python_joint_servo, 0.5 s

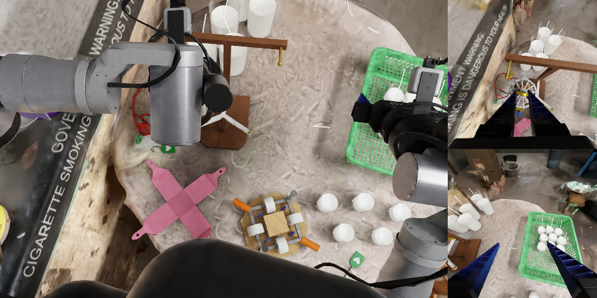R joints -29 -11 -9 -115 -15 82 -92, 537 -223 270, 80 12 -59, 15 -99 -1, 103. L joints -78 57 -64 -115 46 93 -6, 482 179 288, 60 21 -77, 33 -94 0, 25. Camera 138 7 914, 30 9 -95, 27 -96 0
right.servo_j([-0.500, -0.197, -0.156, -2.003, -0.258, 1.424, -1.606])
right.gripper.move(0.103)
left.servo_j([-1.354, 0.990, -1.125, -1.999, 0.810, 1.626, -0.098])
left.gripper.move(0.025)

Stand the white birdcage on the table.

left.servo_j([-1.470, 0.840, -1.213, -1.996, 0.819, 1.651, -0.154])
left.gripper.move(0.014)
